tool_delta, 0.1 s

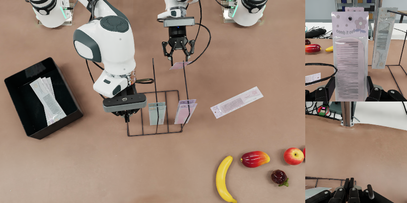R -97 770 216, 0 90 -44, -98 -9 -17, 6. L 107 866 484, 7 37 -92, -100 0 -7, 61. Camera 1052, -1 94 34, 100 1 0

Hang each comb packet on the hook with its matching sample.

R497499502500499500494 L501501514500501500490
